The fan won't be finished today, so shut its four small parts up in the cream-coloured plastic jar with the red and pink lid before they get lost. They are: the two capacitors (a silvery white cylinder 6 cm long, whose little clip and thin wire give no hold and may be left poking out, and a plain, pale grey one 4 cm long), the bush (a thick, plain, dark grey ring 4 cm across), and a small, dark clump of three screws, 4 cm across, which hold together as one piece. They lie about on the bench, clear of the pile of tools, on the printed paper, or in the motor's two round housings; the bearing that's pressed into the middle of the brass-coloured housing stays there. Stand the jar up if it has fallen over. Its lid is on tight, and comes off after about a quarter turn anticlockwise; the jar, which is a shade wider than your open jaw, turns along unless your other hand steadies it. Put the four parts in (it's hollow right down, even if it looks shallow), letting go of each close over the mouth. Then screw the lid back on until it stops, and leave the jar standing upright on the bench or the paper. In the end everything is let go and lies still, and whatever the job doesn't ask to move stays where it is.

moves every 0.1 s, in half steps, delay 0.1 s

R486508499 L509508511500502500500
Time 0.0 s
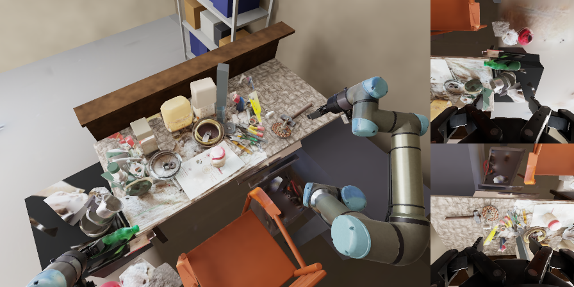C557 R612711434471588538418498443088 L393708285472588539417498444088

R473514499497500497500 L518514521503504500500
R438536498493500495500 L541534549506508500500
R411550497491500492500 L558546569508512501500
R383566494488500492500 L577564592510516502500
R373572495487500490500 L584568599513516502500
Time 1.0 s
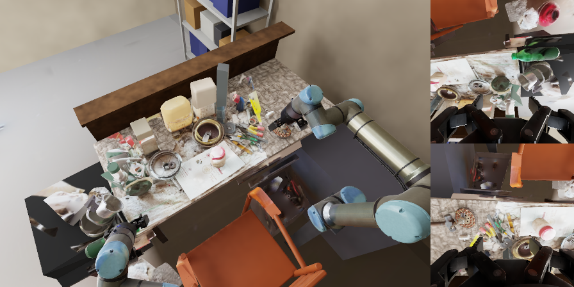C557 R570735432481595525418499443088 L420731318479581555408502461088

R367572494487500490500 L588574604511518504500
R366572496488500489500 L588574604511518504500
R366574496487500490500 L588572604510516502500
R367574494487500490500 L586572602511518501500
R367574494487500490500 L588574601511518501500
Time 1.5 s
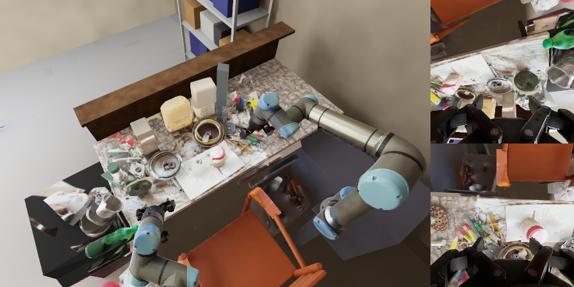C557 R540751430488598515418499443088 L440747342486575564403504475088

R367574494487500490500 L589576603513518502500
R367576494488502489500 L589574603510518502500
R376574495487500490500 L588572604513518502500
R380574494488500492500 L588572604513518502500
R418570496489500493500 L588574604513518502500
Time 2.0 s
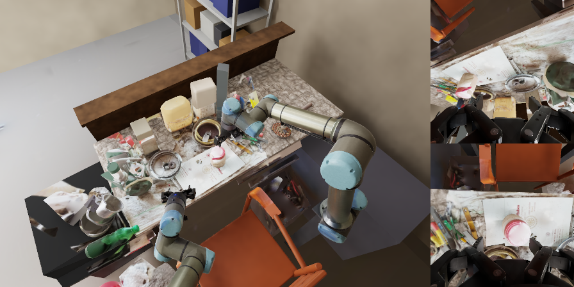C557 R510768429496600505417500444088 L460764366495569573401504489088

R449566496492500494500 L589572605510518502500
R483550499495500494500 L591572604511518501500
R492536499 L591572604511518501500
R497516500 L589572603513518502500
R500508500 L588572604511518504500
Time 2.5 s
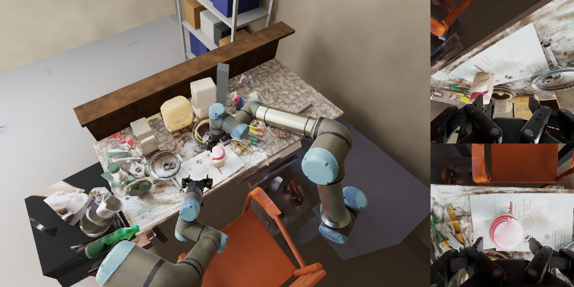C557 R502780429500600500418500443088 L480780389505562579400503503088

L585572601513516502500
L580568598511516501500
L560554583508514501500
L541538573507514502500
L519522550504508502500
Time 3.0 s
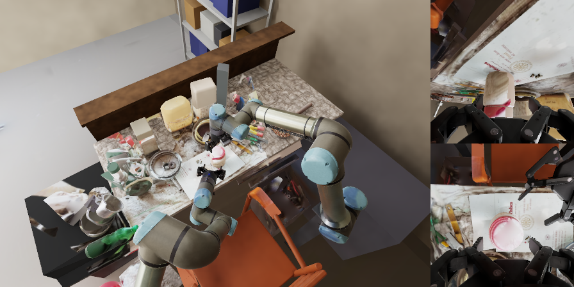C557 R502780429500600500418500443088 L497794411514555582401501516088

L511514535503506500500
L503506516
L501504507
hold
hold
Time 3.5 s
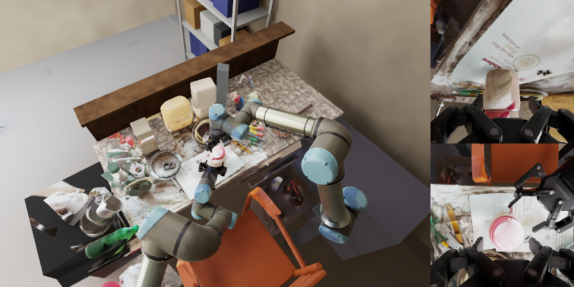C557 R502780429500600500418500443088 L499796417517553583402500520088

hold
R500506497500488500500 L503506503
R500512494500478500500 L504508507
R504526492500466500500 L510516515
R504534492500462500500 L515520521
R503538495499474498500 L515520524
R500534497499488498500 L512516524
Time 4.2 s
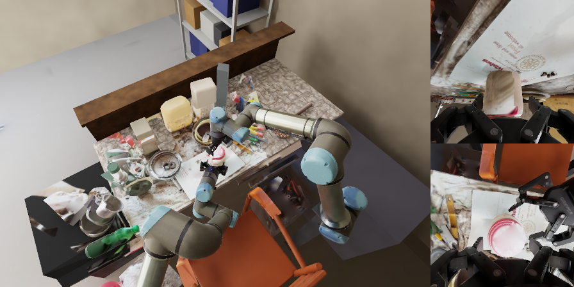C557 R502785428500600500430500428088 L501799419517553583402500520088

R500528500 L508510522
R500524500 L506508519
R502518499 L503504519
R502512499 L503504519
R500506500 L503504516
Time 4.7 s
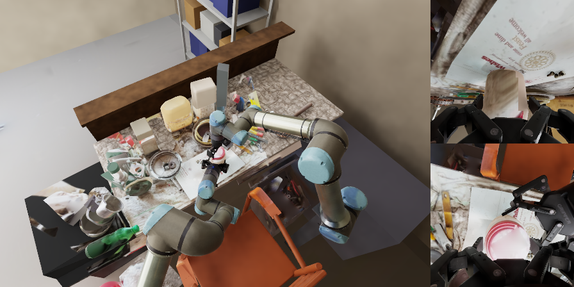C557 R502791427501600500432501426088 L503801424517553583402500520088

L502504512
R500500500498500501460 L501502507
R500498500500500503460 L500502503
R500498500501500502460 L500502500500500500493
R500496500500500500460 L500500500500500500493
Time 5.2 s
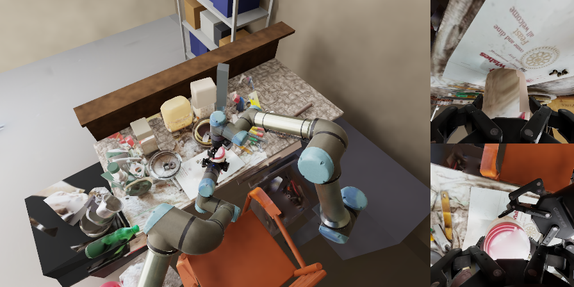C557 R502791428501600500432500427080 L503801426517554583402500520088

R500496497500500500460 L500500500500500500493
R500496497498500501460 L500500500500500500495
L500502500500500500495
R499496498 L500502500500500500495
R499496498
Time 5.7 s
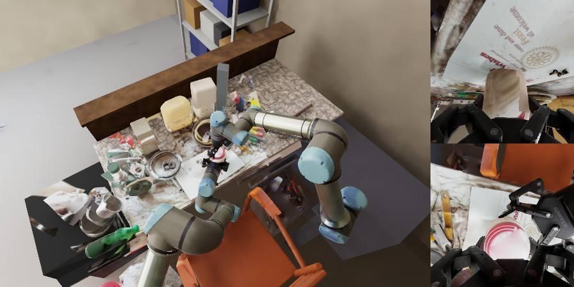C557 R503791428500600500432500427080 L503801426517553583402500520086

R499496498
R499496498
R499496498
R499496498500494500490
R499494498500488500490
R499494498500476500490
R499494498500470500490
R499494498500456500490
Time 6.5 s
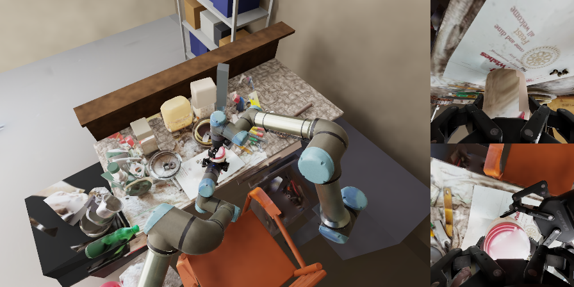C557 R503791428501600500439500421080 L503801426517553583402500520086

R500494500500446500490
R498494501498428501490
R498494501498420501490
R498494501498408501490
R498494501501404502490
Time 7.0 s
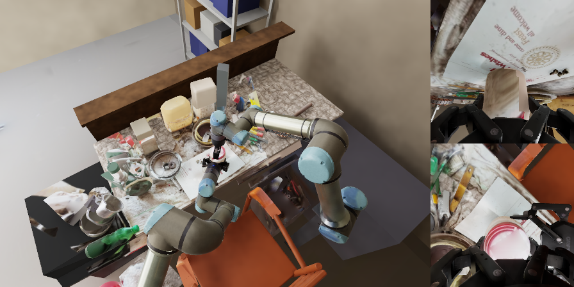C557 R503791428501600500485500401080 L503801426517553583402500520086

R497494503501402502490
R497494503501406502490
R497494503500416500490
R498496504500422500490
R497496505500438500490
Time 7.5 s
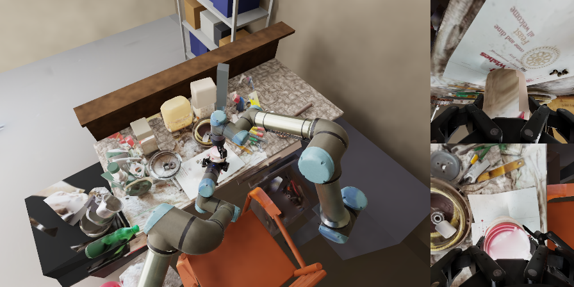C557 R503791428501600500555500416080 L503801426517553583402500520086

R497498505498448501490
R498498504498474501490
R498498504501488502490
R498498504
R498496504
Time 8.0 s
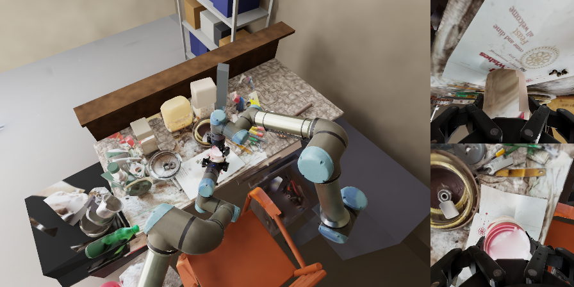C557 R502791428500600500576500435080 L503801426516553583402500519086

R498496501
R498496501
R498496501
R498494501
R498494501
R498494501
R498488501
R498482501
R498464501
R498450501
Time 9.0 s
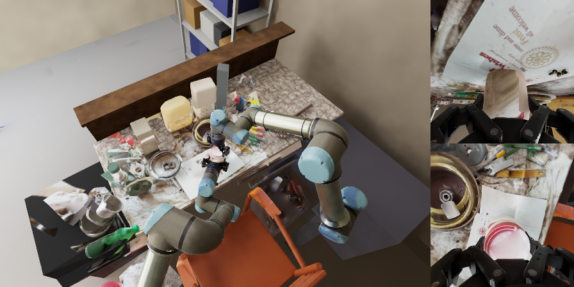C557 R502790428500600500576500435080 L503801426516553583402500519086

R508426501498502501490
R518414500498504501490
R571440497500508500490
R615478494500508500490
R635520493500510500490
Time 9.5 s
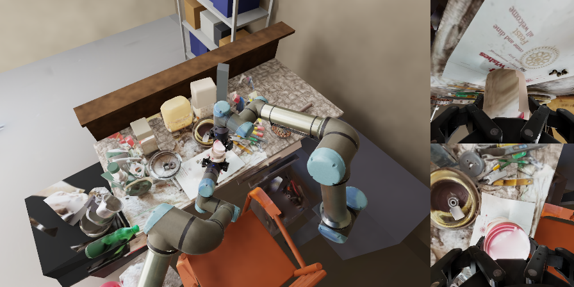C557 R510776428500600500574500433080 L503801426516553583402500519086

R619532492500508500490
R580562495500510500490
R556580498500510500490
R521608500500510500490
R510620499500510500490
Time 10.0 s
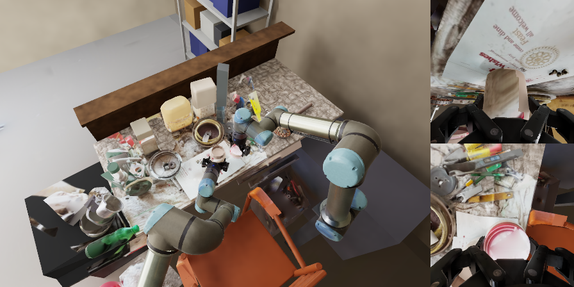C557 R530788427500600500569500427080 L503801426516553583402500519086

R500620500500508500490
R502608499500508500490
R502574499
R502546499
R502518499
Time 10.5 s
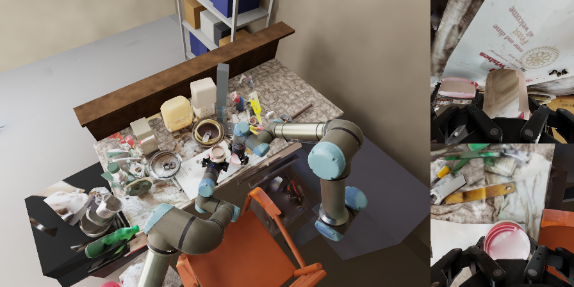C557 R531810427500600501565500424080 L503801426516553583402500519086

R502512499
R502506499
R502504499
R500502500500500500514
R500502500500500500508
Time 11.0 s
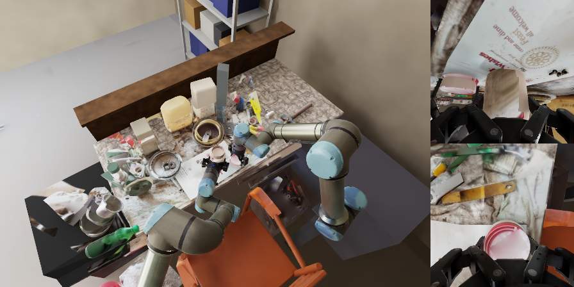C557 R531812427500600501565500424080 L503801426516553583402500519086

R500500500500500500508
R502500499500500500505
hold
hold
hold
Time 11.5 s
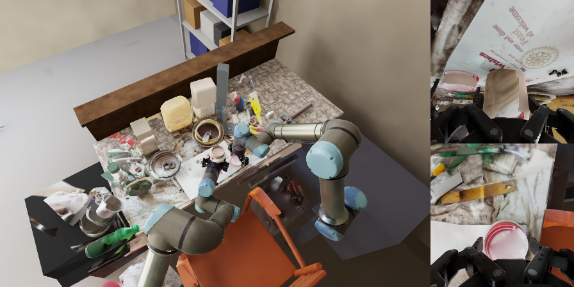C557 R531812426500600501564500424088 L503801426516553583402500519086

hold
R500490500 L502500499500500500514
R500482500
R501450502 L499498490
R502422506 L496494480
R530430554502502496500 L491482455498504504500
R558458600503504495500 L488472437497510505500
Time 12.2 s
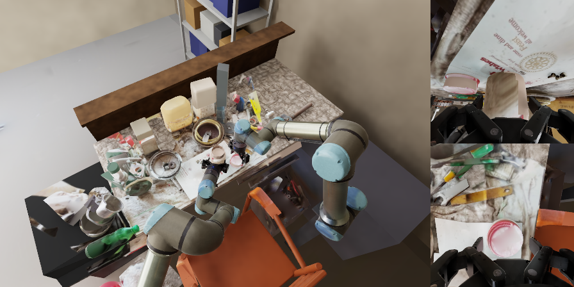C557 R532803427500600501564500424088 L502802423516554582402500520088

R584484636505504493500 L481470437485534523500
R584488636503504495500 L473474452473556536500
R585490638503504495467 L452476493466570547500
R586490639503504495467 L439478520465570545500
R586492636503504495469 L431478542466568544500
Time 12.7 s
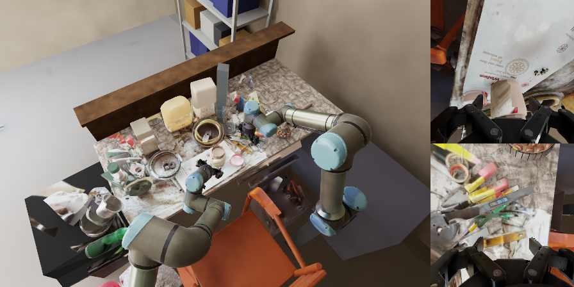C557 R549798456505600504562500421078 L496798414527573563417485553088

R585492638503504495486 L430478541466568544500
R585492638503504495500 L431480540466570544464
R586490639503504495500 L430490538466570547464
R585492638503504495500 L444502529466568544464
R585492638503504495500 L453514524468566543480
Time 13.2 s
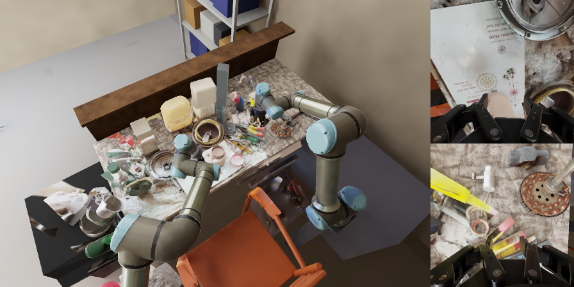C557 R568795487509599507559500420055 L480795422521595525464484592064

R584496633503504495500 L472528513471556537500
R581496630503504495500 L485530507477548532500
R560516593503504495500 L497526500486530520500
R542536562 L498518501490522513500
R521544524 L498508501497508505500
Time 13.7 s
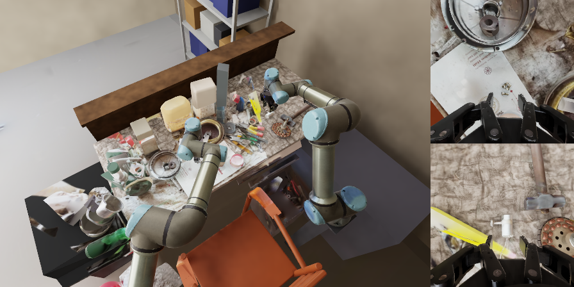C557 R585795514513599509557500418055 L475801424502600501504499600052

R513534515500500497500
R504518502
R503512500 L501494502
R499506498 L501494502
L500494500
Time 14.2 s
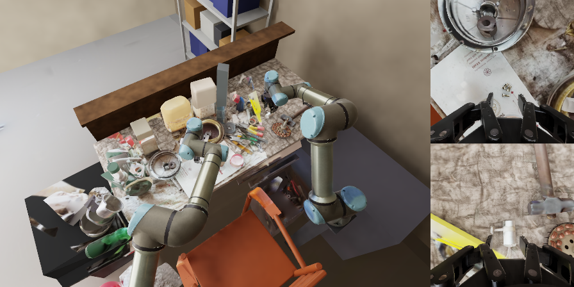C557 R587800517515598510557500418055 L475802424500600500506500600052

L500496500
hold
hold
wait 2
R502508496505500496500 L500508503500498500500
R502516490509498489500 L498518504500494500500
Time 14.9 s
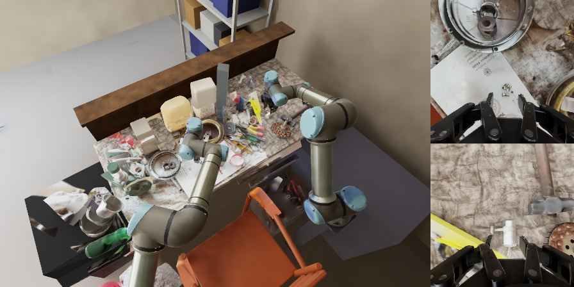C557 R587801517515598510557500418055 L475801424500600500506500600052

R509536482514494480500 L497540505500490500500
R510544481518492475500 L495560504498488501500
R512550490513494481500 L496564501498492501500
R513546500505498490500 L497554500
R511532507 L499538498
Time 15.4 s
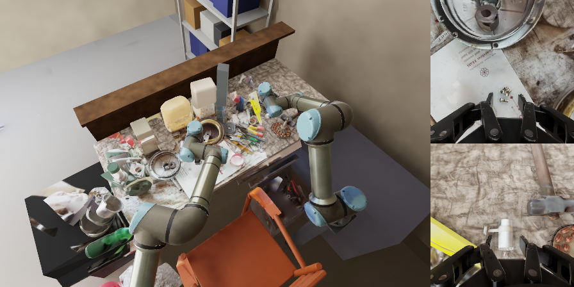C557 R588809514527594521560500420055 L475810425500600501500499600052

R511522504 L499528498
R506510500 L499518498
R504504499 L499512498
R503502500500500500460 L499508498
R503500500500500500460 L499508498
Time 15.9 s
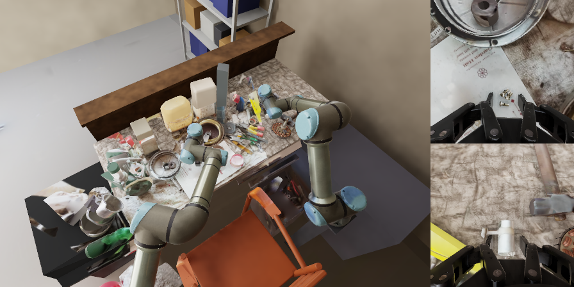C557 R589813515528594521560500420054 L475813425500600501500499600052

R503500500500500500460 L499506498
R503500497500500500463
R503500497500500500470
R503500497500500500470
R503500500497500500470
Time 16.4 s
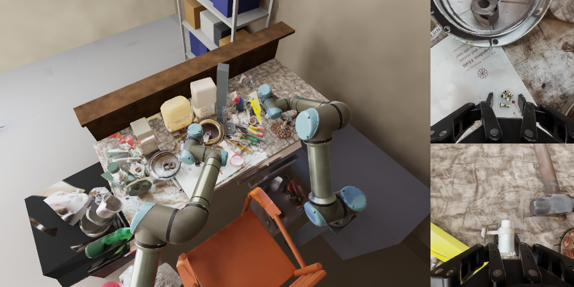C557 R589813515527594521560501420031 L475814425499600500500500600052

L498502501
L498504501
L500504500
L501504502
L500504500
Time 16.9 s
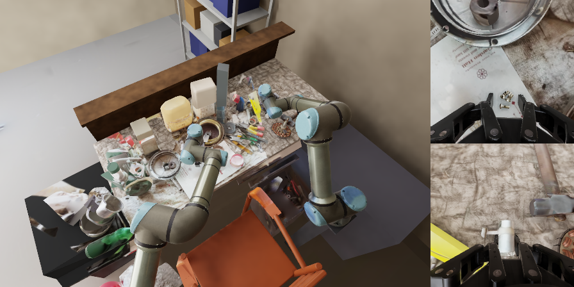C557 R590813515527594520560500420031 L474815425499600500500500600052

L501504502
L500500500
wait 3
L500496500
L500490500
L500490500500500500460
L500492500500500500460
L501492502500500500460
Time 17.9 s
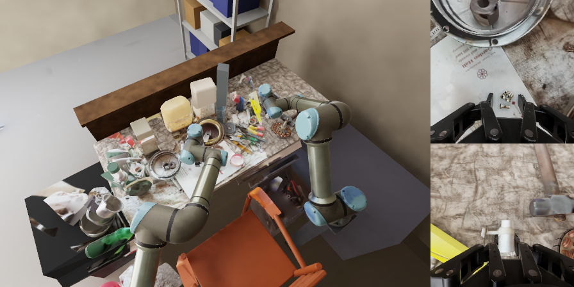C557 R590813515527594520560500420031 L474815425499600500500500600043

L500494500500500500465
L500496500500500500473
L500500500500500500473
L501496502502500499473
hold
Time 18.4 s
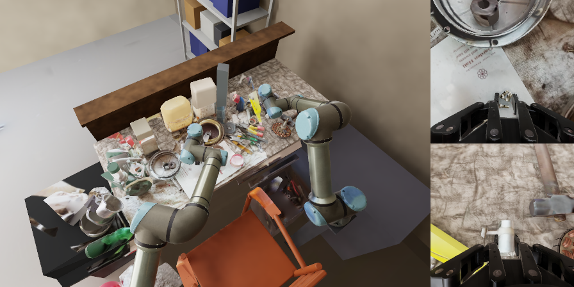C557 R590813515527594520560500420031 L474814425499600500500500600028

hold
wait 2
R497490497 L500496500
R493478495
R484438487497500505490
R476402484493500511490
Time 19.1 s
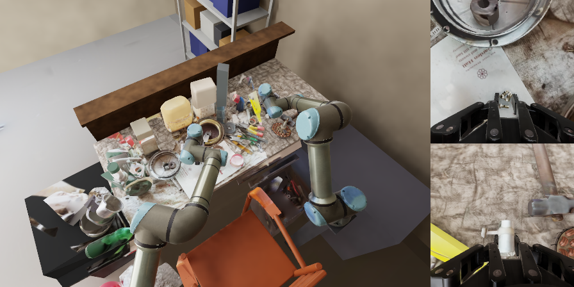C557 R589811514527594519560499420031 L475814425500600500500500600028

R447398456490500519490
R423420431488500520490
R396444402487500522490
R391454396486500520490
R387460391484500521490
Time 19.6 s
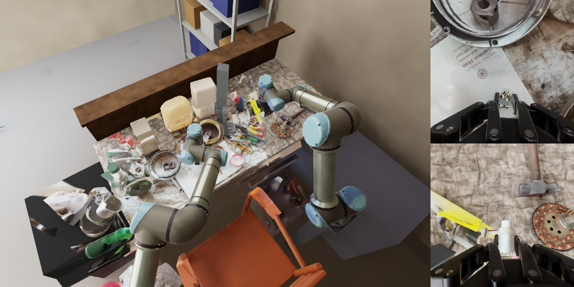C557 R575794500514598510560500420031 L474814425500600501500499600028

R387460391486500520490
R387458391486500520490
R387458391486500520490
R387458391485500523490
R387458391487500522490
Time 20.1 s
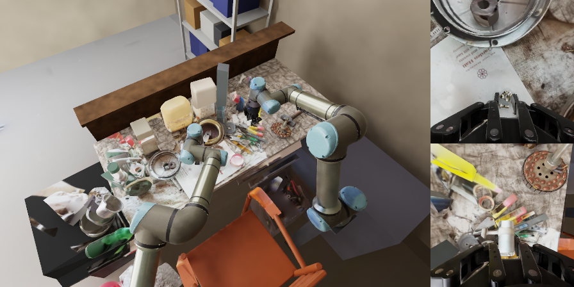C557 R549785475498600498560499420031 L474814425500600501500499600028

R389460390487500522490
R389460390486500520490
R387458388484500521490
R387458388484500521490
R387456391486500520490
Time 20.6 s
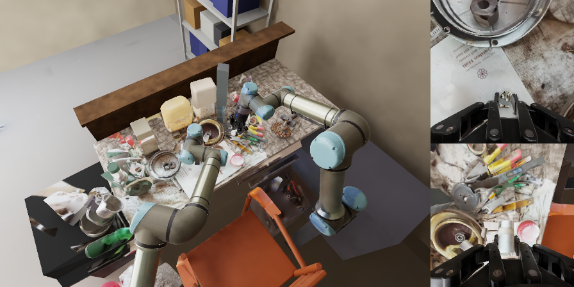C557 R524777450481597486560500420031 L474814425500600501500499600028

R387458391487500522490
R395468400487500522490
R403480407485500523490
R441524443487500516490
R471562472489500512490
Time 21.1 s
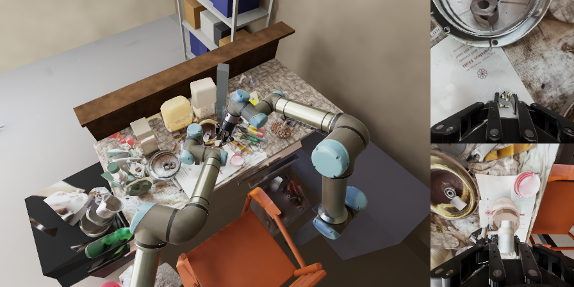C557 R501770428466591475560500420031 L474814425500600501500499600028

R497568497497500505490
R498548501
R498526501
R499520498
R499508498
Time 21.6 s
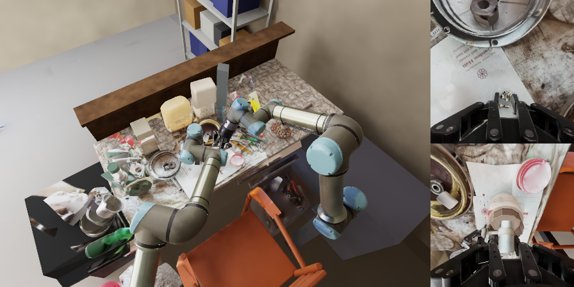C557 R499781426462588472560500420031 L474814425500600501500499600028

R499504498
hold
hold
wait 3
R500500500500500500516
R500500500500500500516
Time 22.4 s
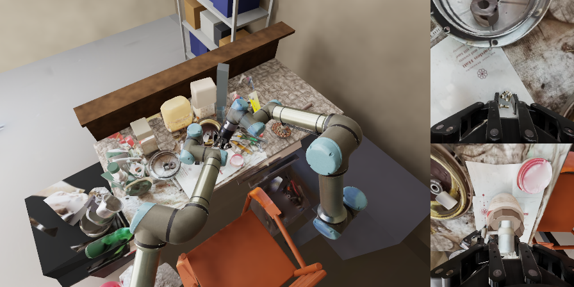C557 R499782426462589473560500420031 L474814425500600501500499600028

R500500500500500500516
R500500500500500500509
R500486500 L500488500
R500474500502498499500 L500476500
R509464529510484494500 L514430501506500500490
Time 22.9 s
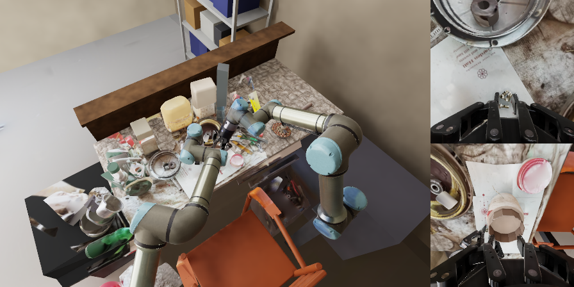C557 R499781426463589472560500420046 L474813425500600501500499600028

R517464557521470490500 L528394502512500498490
R524492603529460488500 L544360502517500496490
R526524627531460487500 L549356503519500494490
R497544636532458486500 L575368505520500496490
R465544623533456483500 L595386507520500496490
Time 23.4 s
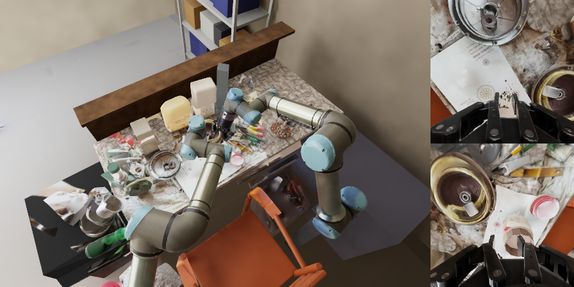C557 R503779444476595482578508438046 L482787426502599511500489599028

R423546601531456484505 L614430508520500496490
R402546588531458484505 L618458510520500496490
R417552560527464488505 L580514505516500497490
R446556538522470489500 L537544503512500498490
R480550514515480493500 L503548500
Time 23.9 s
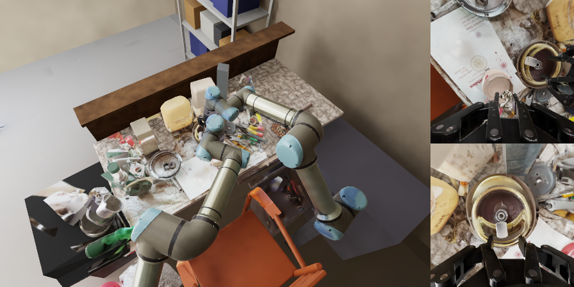C557 R487790465490600500594509468051 L504776428505596526499474597028

R490536506509486495500 L503528500
R501518502503494497500 L502512499
R500510500 L502512499
L500508500
L500508500
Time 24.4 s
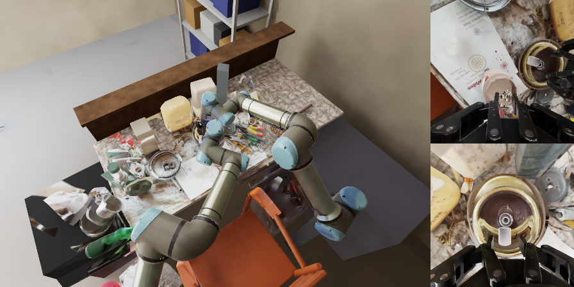C557 R485796466493600505597508476051 L504780428505596528499472596028

L500508500
L502508499
L502506499
hold
hold
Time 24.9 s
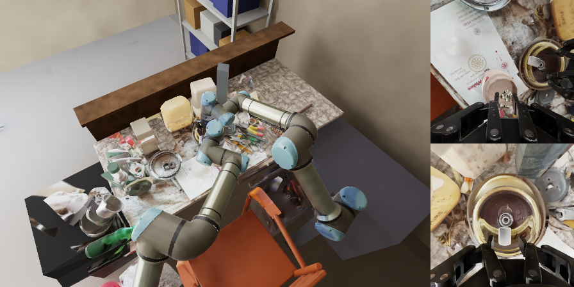C557 R485796466493600505597508476051 L504781428505596528499472596028

L500502500500500500516
L500500500500500500516
L500500500500500500516
L500500500500500500510
L500488500
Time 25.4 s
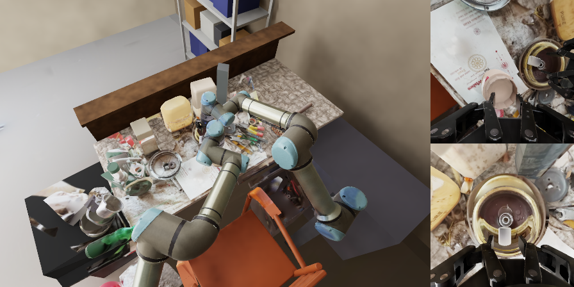C557 R485796466493600505597508476051 L504781428505596528499472596044

L500478500
R499510498497500497500 L481462487496500501500
R496520498496500493500 L461452475493502501500
R495534497494502490500 L419476448488502502500
R493540498492502488500 L394506430488502502500
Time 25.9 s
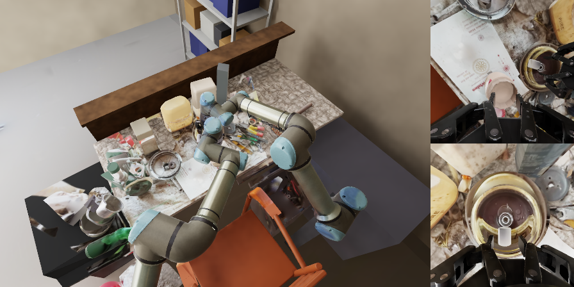C557 R484798466496600503597505476051 L500776425505597524500476597044

R496540498494502492500 L373528424487500503500
R497536500 L372526435488502502500
R502534499 L369526459487502503514
R500534500 L366528475487502503514
R500530500 L361528502487502503513
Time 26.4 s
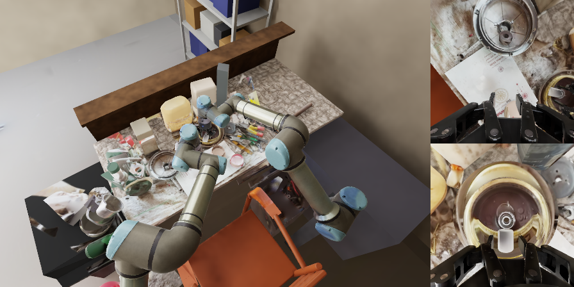C557 R484806466500600500597500475051 L471782411503599514501486599050

R500528500 L358534515487502503500
R502520499 L364536528487502503500
R502514499 L373536529488502502500
R500506500 L412544522490502501500
R500504500 L445550512490500501500
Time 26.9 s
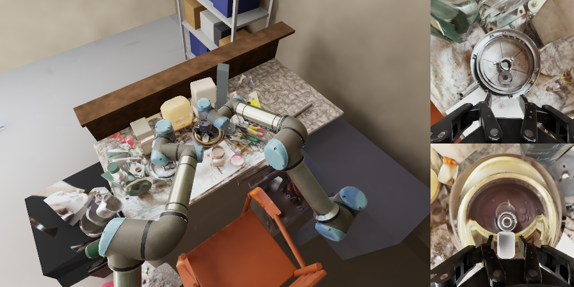C557 R484811466500600500597500475051 L442789415501600505503495600057

R500502500500500500460 L481546503493500501500
R500500500500500500460 L491534502
R500500500500500500460 L500516500
R500500500500500500466 L500508500
R500500500500500500467
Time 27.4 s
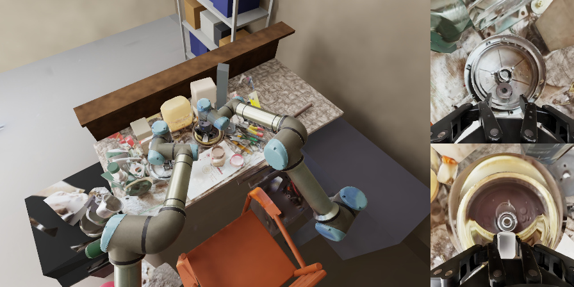C557 R484811466500600500597500475034 L437797416500600501503499600057

R500500500500500500467
hold
R500488500 L499510498
R500478500 L499520498
R500446500 L499536498
R498418501 L499546498
R515396474501508502490 L499544498
